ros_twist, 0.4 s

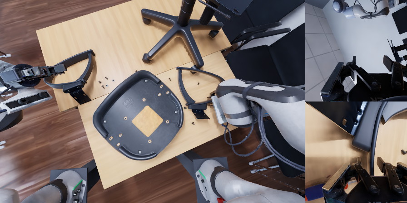R 404 -435 30, 21 16 -96, 93 28 25, 46. L 468 220 397, -1 -94 34, 50 -30 -81, 71. Camera 290 -54 742, 18 -4 -98, -6 -100 3

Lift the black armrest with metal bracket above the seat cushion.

right_twist: {linear: {x: 0.002, y: 0.003, z: -0.001}, angular: {x: -0.01, y: -0.01, z: 0.02}}
right_gripper: {position: 0.000}
left_twist: {linear: {x: 0.000, y: 0.000, z: 0.000}, angular: {x: 0.00, y: 0.00, z: 0.00}}
left_gripper: {position: 0.071}
